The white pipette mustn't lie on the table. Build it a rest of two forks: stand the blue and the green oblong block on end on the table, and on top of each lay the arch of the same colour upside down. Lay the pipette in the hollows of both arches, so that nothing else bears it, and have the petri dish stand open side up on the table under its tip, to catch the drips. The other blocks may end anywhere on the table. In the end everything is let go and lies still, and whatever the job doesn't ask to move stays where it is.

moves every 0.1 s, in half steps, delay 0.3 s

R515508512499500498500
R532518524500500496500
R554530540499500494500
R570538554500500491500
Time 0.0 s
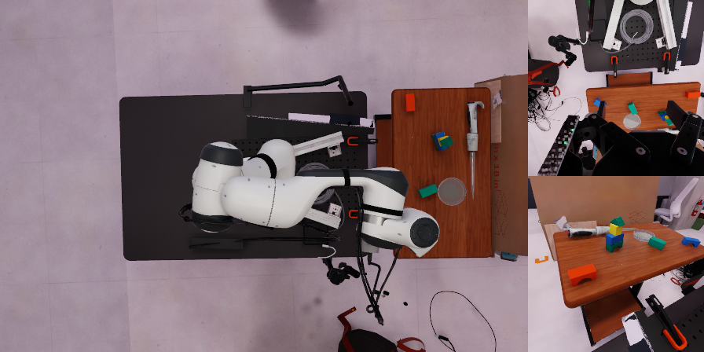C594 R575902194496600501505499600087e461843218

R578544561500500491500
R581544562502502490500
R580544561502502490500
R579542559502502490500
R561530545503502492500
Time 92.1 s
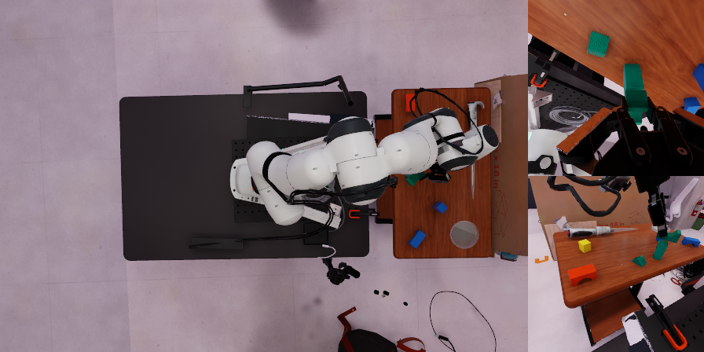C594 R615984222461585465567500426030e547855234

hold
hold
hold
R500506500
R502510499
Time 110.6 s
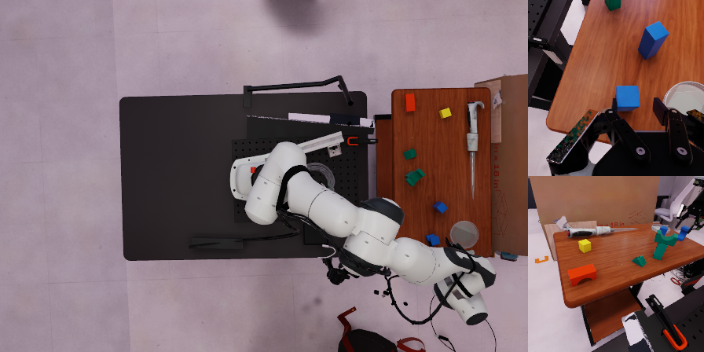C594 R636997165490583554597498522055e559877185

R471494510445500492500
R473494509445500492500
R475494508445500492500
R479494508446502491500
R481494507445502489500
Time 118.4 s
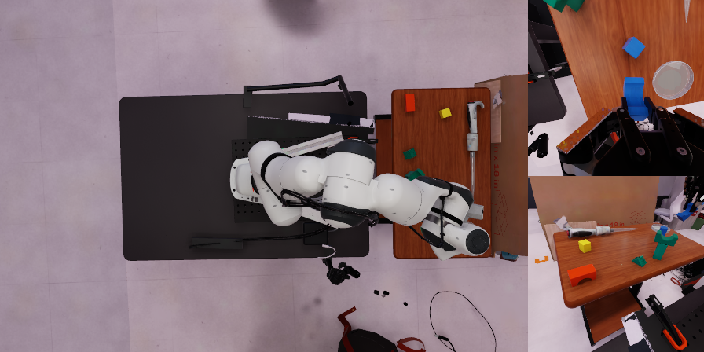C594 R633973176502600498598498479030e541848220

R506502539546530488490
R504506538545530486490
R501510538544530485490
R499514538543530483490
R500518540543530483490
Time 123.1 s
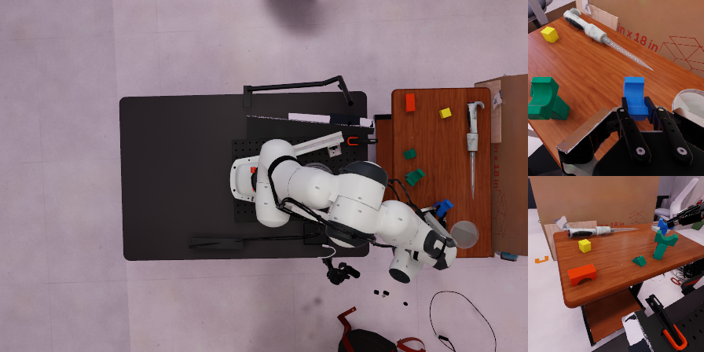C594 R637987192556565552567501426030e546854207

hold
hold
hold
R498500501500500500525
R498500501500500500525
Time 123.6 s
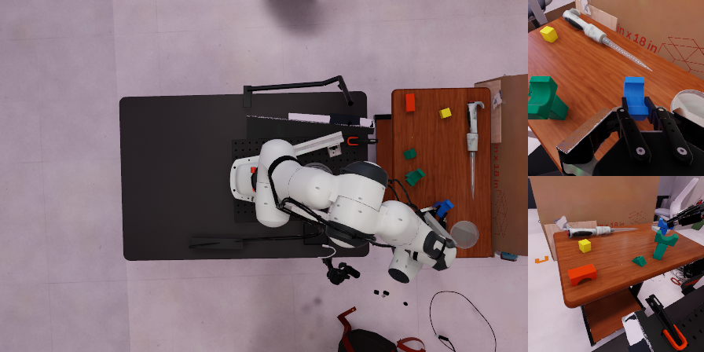C594 R637987192556564552568500426030e547854207

R498500501500500500525
R498500501500500500516
R498500501500500500506
hold
hold
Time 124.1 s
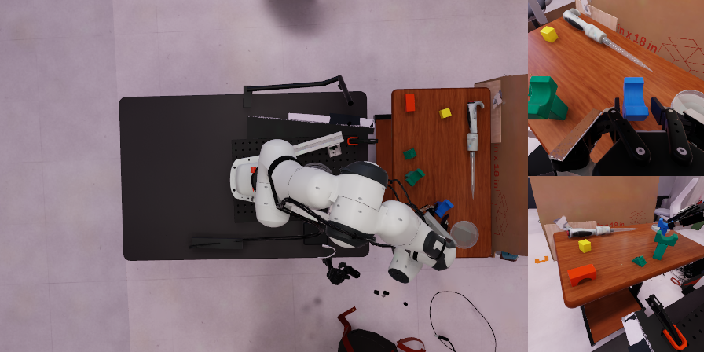C594 R637987192557564552568500426052e546854207

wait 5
R501478506498498501500
R505458511496496502500
R517432538489486510500
R527412563482476518500
R536412580474472524507
R543422586470472524507
R538444571472478521500
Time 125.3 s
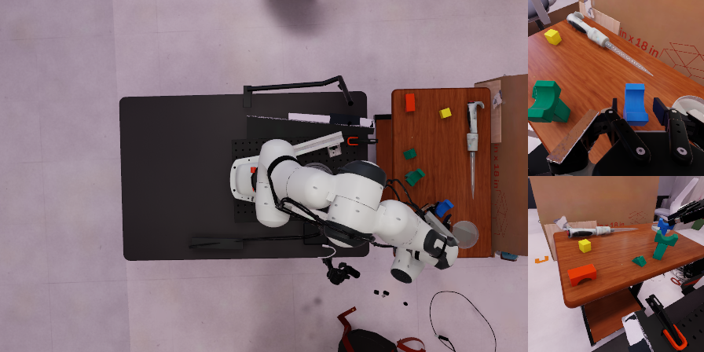C594 R638983194554565554571500429055e545852208

R535462565471478519500
R536474558470476520500
R533480544472480516500
R541484551470480515500
R547488557465478515500
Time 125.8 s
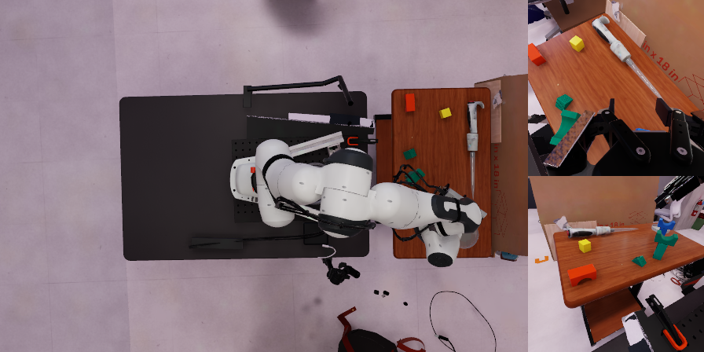C594 R644971211535578553583500445062e539848215

R544496547469482514500
R550506555468480512500
R555516560465476511500
R548516547469480509500
R552524554469478509500
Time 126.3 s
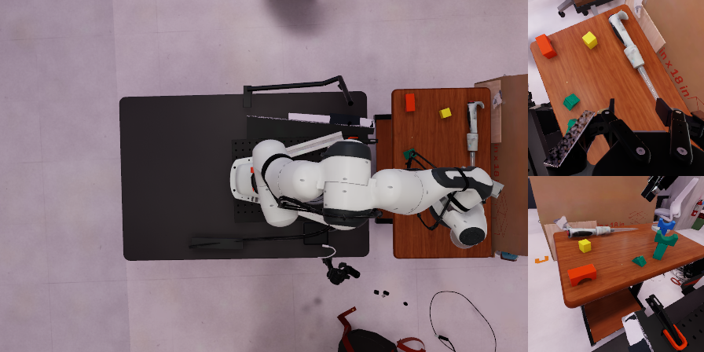C594 R648968223519587544591501459062e540848220

R553532556467478510500
R549530549471480508500
R552540554468478507500
R553546556467478505500
R553548556467478505500
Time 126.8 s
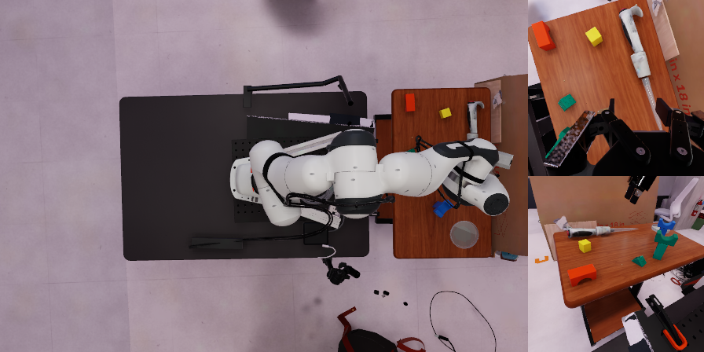C594 R654972234508595532597500474062e546853227

R552552554468478503500
R551550548471480501500
R548544541473484500500
R543534532477488498500
R539524525479490499500
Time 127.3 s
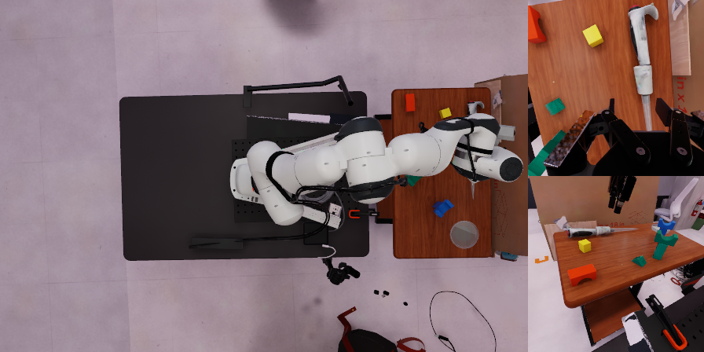C594 R659981245501598517599501489062e554862235

R536514518481492498500
R532510515483494497500
R529506512486496498500
R527504513486496498500
R526504512486496498500
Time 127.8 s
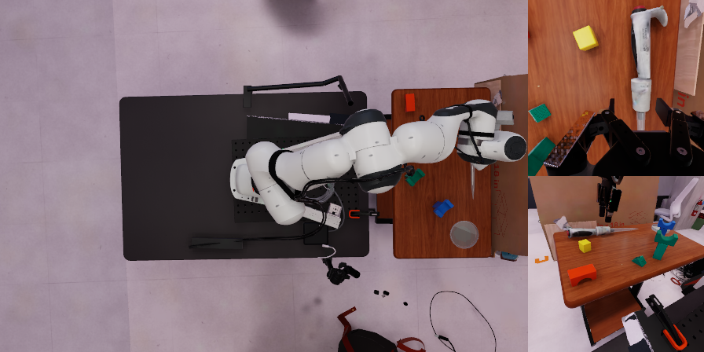C594 R663989251499600509600501497062e558870241

R525504514485496496500
R524502512485496496500
R521498510487498497500
R521494507489498496500
R520490504489500496500
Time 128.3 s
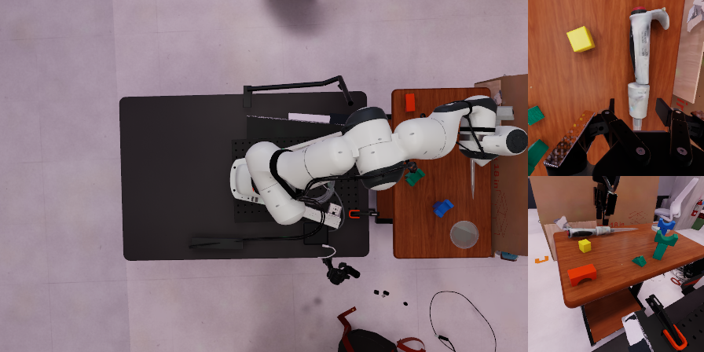C594 R664992253499600506600501500062e560873242

R519488502489500496500
R516488501489500496500
R516488501489500496500
R513490504492500497500
R509494504
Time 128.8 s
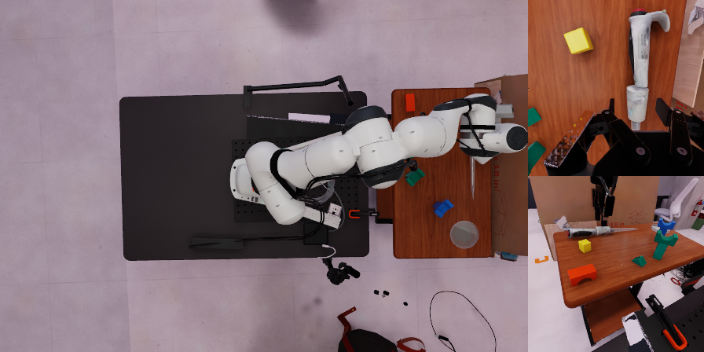C594 R665993254499600504600501501062e561874243

R505498502
hold
R500502496
hold
hold
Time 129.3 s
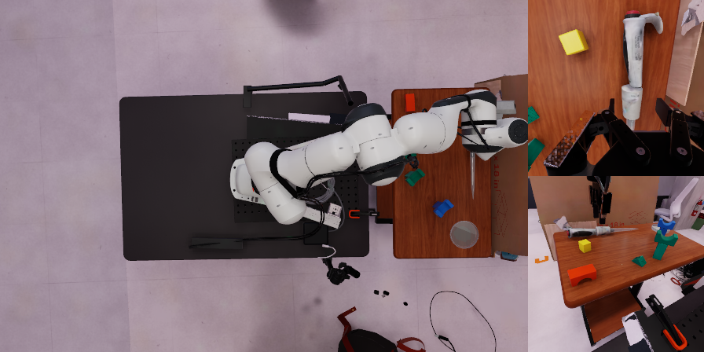C594 R667991254500600500600500501062e561875245

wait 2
R498516501
R497534499
R497554499
R500570500
R506564504
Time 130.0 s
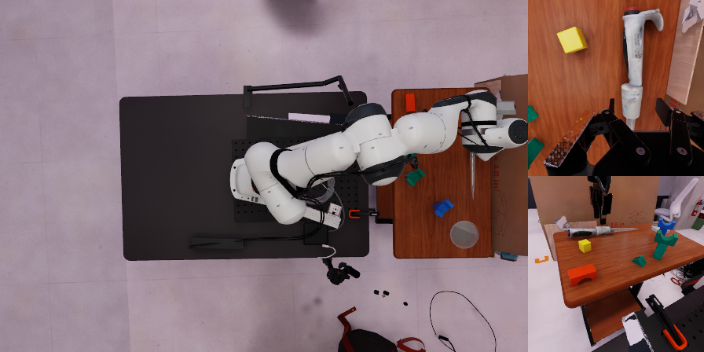C594 R667992254500600499600500501062e561876245

R510554506504500496500
R513532507506500495500
R515514508506500495500
R515504508506500495488
R513500509506502495488
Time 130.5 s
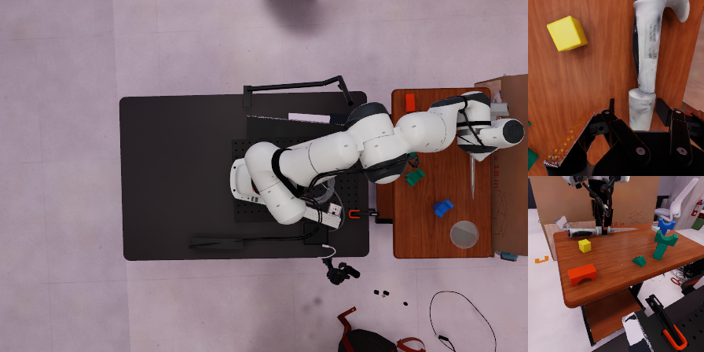C594 R665999253498600498600502501062e563880246

R511502508506502495492
R509504509507502496500
R508504507507502496500
R504504504
R504502503
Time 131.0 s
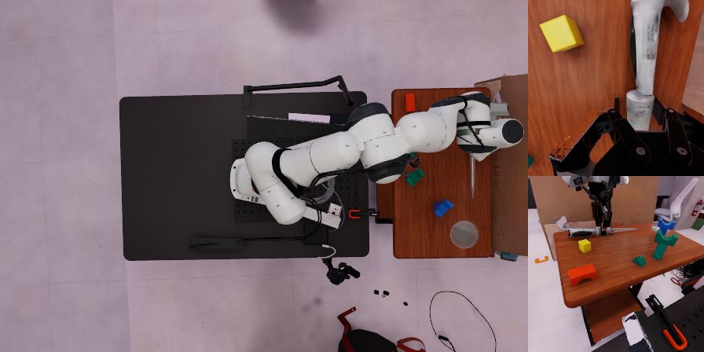C594 R666999253499600498600501501050e564881246

hold
hold
hold
R497500499500498500460
R497500499500498500460
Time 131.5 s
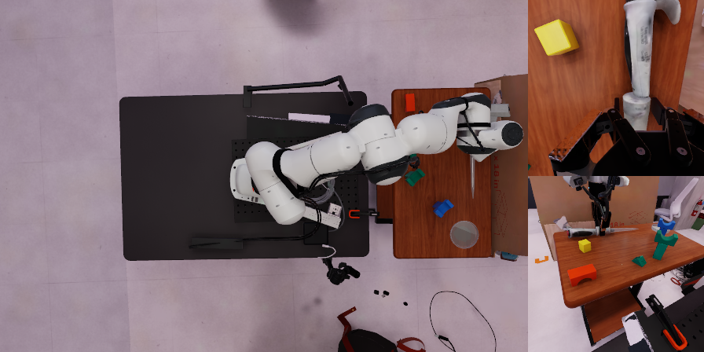C594 R667999254500600501600500500050e564881245

R497500499500498500460
R497500499498500501463
R497500499498500501463
R497500499498500501463
hold
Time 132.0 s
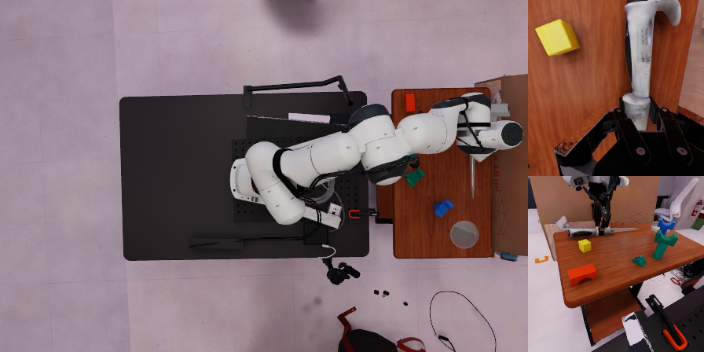C594 R667999254500600501600500501037e564881245

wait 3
R496480496
R492458493498498501490
R476428474498490501490
R458398456498482501490
R437384438498474501490
R419378429499470503490
R409394427500468504490
R405412427500468504490
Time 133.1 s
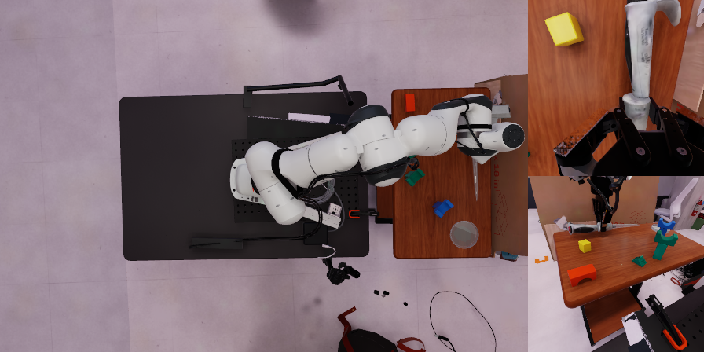C594 R667998251502600501600498506037e562877243

R412432437500472504490
R416448435499472503490
R417458432500470500490
R426464434500470500490
R425470430499470498490
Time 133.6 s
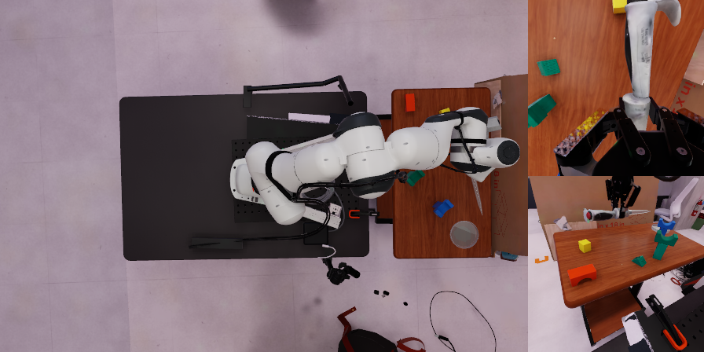C594 R655983239500600500597500524037e552861237

R426472428499468498490
R431476434500470496490
R430476432500470496490
R428474429500468496490
R431474434499470498490
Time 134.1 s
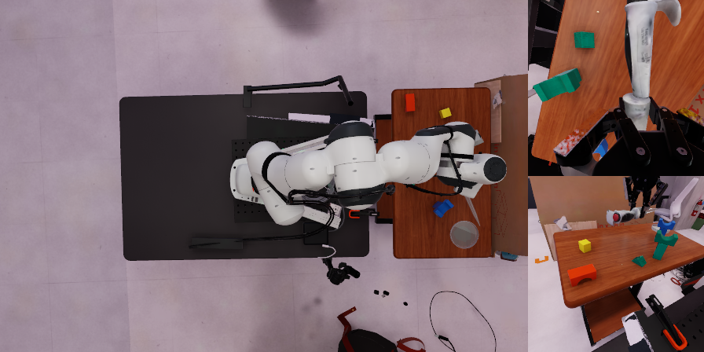C594 R643980227499600500591501541037e545853231

R436476440501472497490
R445478449500476496490
R455482455500478496490
R461484463498482496490
R469484469498484496490
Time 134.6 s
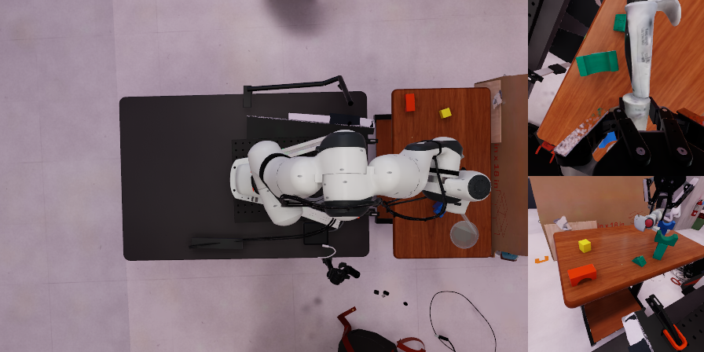C594 R633979215498600501583501556037e538847225

R479484477498488496490
R485490483498492496490
R490496485498494496490
R493502486498494496490
R493504486498494496490
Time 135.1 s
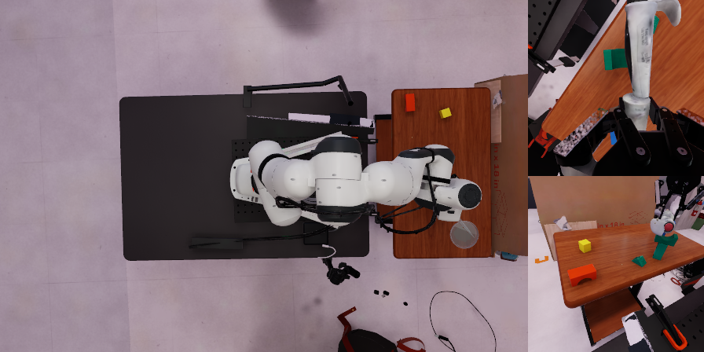C594 R627979210498600501578500563037e534845223

R495506485498496496490
R497504486
R499502489
R502498490
R504496491
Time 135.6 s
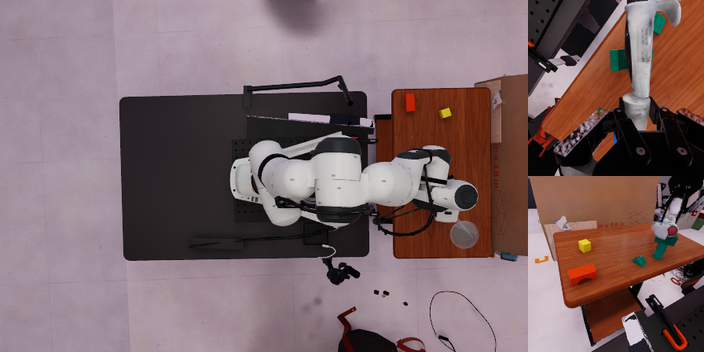C594 R625981209499600501576500565037e534845222

R504496491
R504496491
R503496492
R500496496
hold
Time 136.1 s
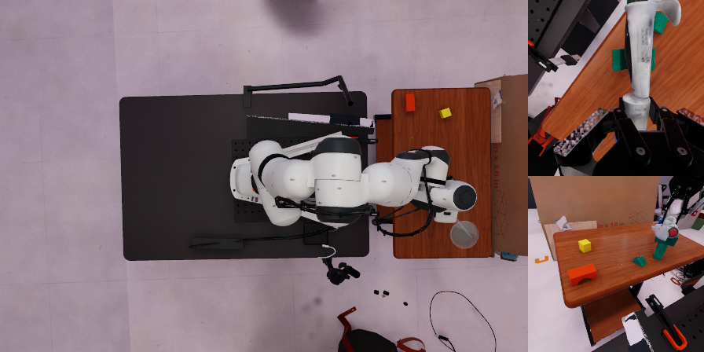C594 R625981209499600501576500565037e534845222

hold
hold
hold
hold
hold
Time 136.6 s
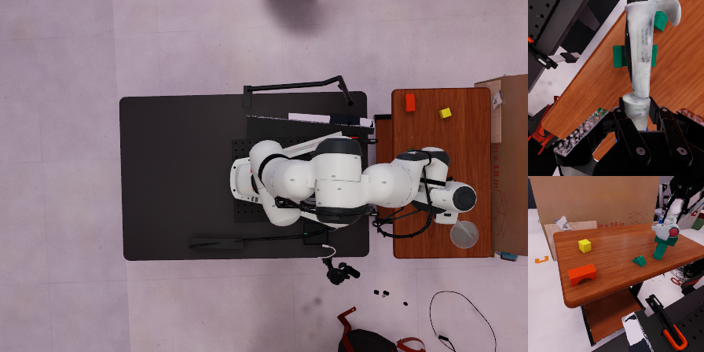C594 R625981208500600500576500565037e534845222

hold
hold
hold
hold
hold
hold
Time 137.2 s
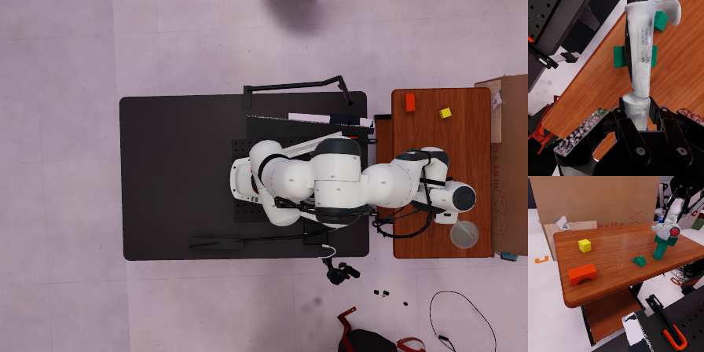C594 R625980208500600500575500566037e534845222

R502510499
R502516499
R502522499
R504526498
R506530499
R506532499
R509530500
R509524500
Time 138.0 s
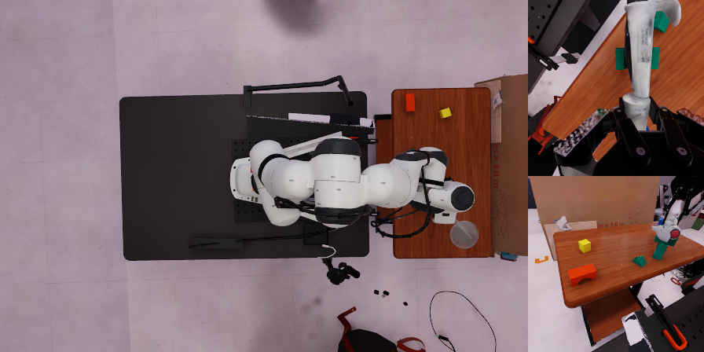C594 R624982208500600500575500566037e534845222

R509518500
R510514502
R510512502
R510512502
R510508502
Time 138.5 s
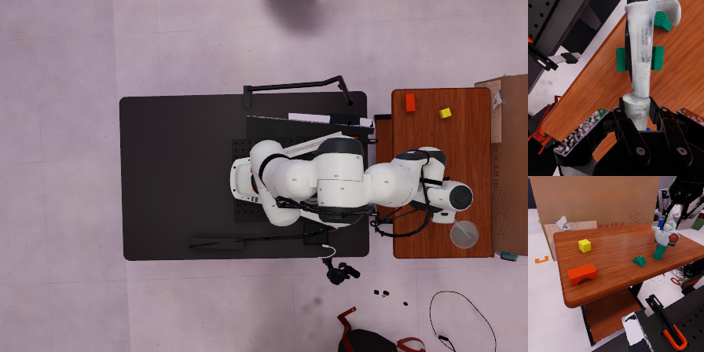C594 R624984207500600499575500566037e536846222

R509506500
R506504499
hold
hold
hold
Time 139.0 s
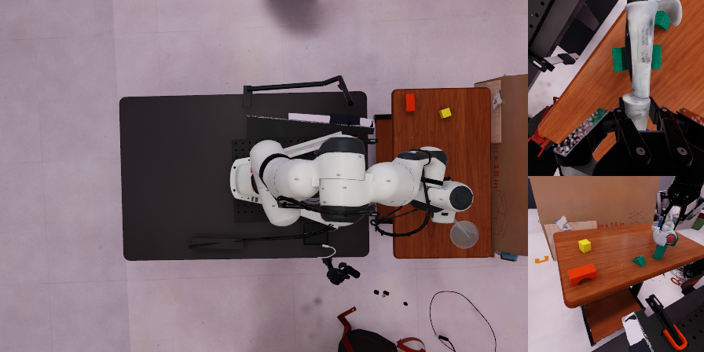C594 R625985208500600500576499565037e537846222

hold
hold
R497500499501500502526
R498500501501500502526
R498500501501500502526
R498500501501500502517
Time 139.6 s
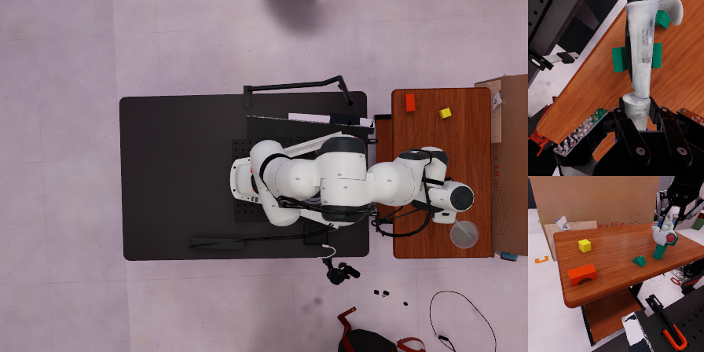C594 R626986208500600500576499565037e537847223

R498498501500500500507
R498496501
R498496501
R498496501
R498496501
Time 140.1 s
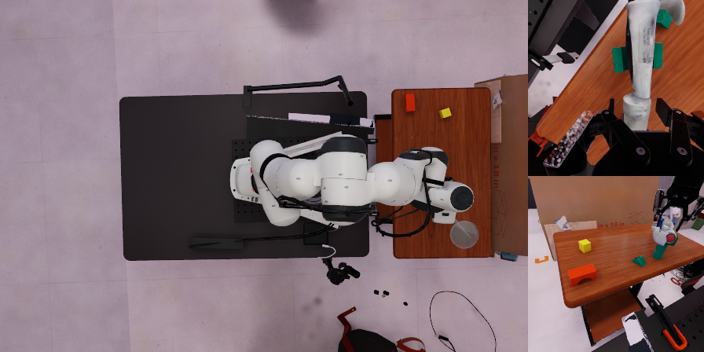C594 R626986207500600500576500565063e538847223

R496496502
R496496502
R496496502
R496486502
R496476502
R496454502
R496434500
R495412498
R493396495
R493398495
R491406496
R491432496
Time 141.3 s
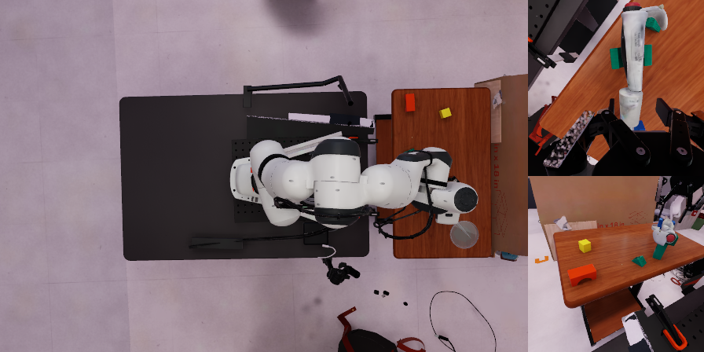C594 R626977208501600502575498566063e532844221

R491454496
R492478497
R494494496495502503500
R496500496495502503500
R496502496495502503500
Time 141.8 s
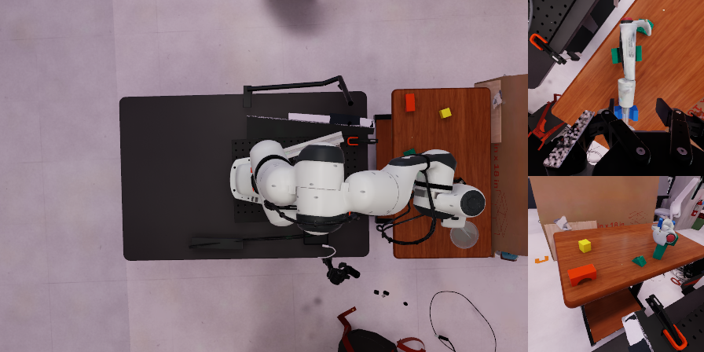C594 R626962208501600503575497566063e523840218

R497502495495502503500
R497502495495502503500
R498502496
hold
hold
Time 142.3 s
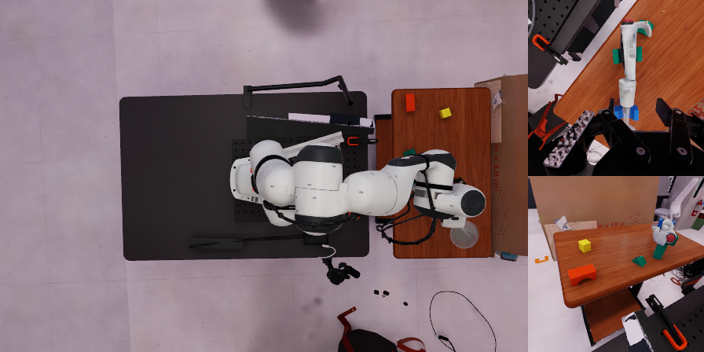C594 R625961208501600502575498566063e522839218

hold
hold
hold
hold
hold
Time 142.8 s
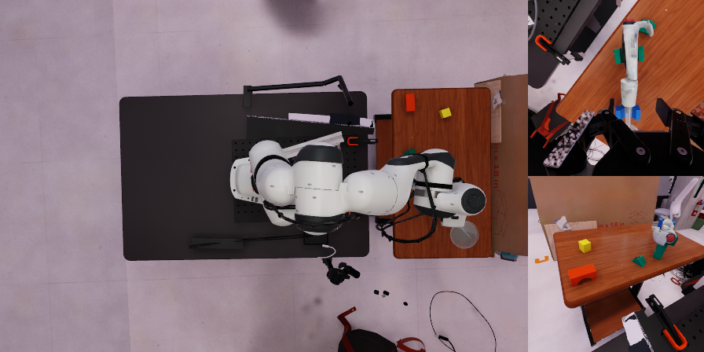C594 R625961208500600501576499566063e522839218

hold
hold
hold
hold
hold
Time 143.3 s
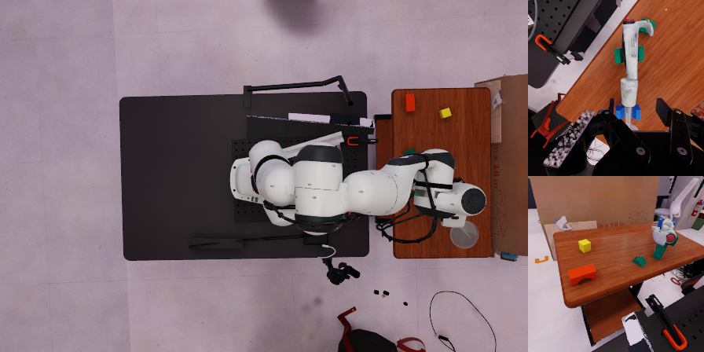C594 R625961208500600501576499565063e522839218

hold
hold
hold
hold
hold
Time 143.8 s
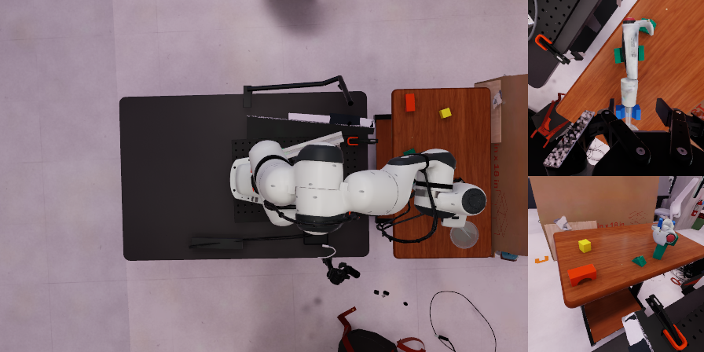C594 R625962207500600501576500565063e522840218

done
